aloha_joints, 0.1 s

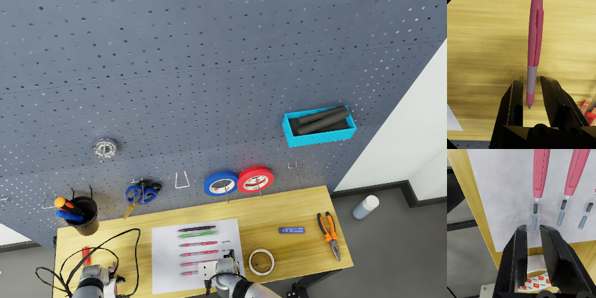R joints -48 -12 66 27 -31 54 49, 254 -75 17, 16 -10 -98, 99 6 15, 14. L joints -51 51 -74 57 87 -43 5, 240 294 14, 11 2 -99, -17 98 0, 19. Camera 73 -33 1132, 49 -3 -87, -5 -100 1
[-0.891, 0.893, -1.289, 0.997, 1.520, -0.743, 0.086, 0.24, -0.833, -0.208, 1.148, 0.466, -0.538, 0.947, 0.863, 0.18]

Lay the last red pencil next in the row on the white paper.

[-0.893, 0.891, -1.294, 0.996, 1.524, -0.742, 0.086, 0.24, -0.833, -0.208, 1.148, 0.468, -0.535, 0.945, 0.862, 0.18]
